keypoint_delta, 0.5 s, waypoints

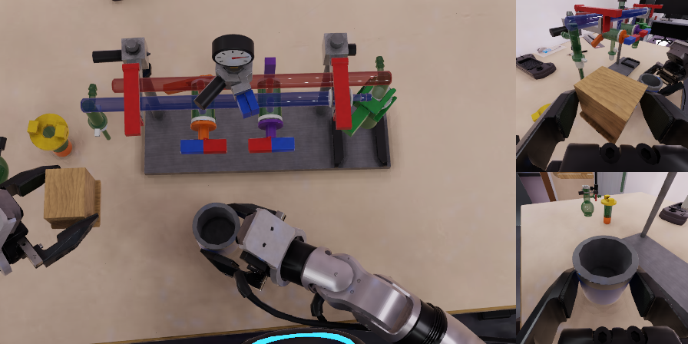R -48 857 174, -85 35 40, 43 0 90, 58. L -211 758 194, 74 27 62, 65 -2 -76, 71. Camera 927, 0 96 28, 100 0 0

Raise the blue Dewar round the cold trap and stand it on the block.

R682511570520498548489499473 L500500500473501531527500468
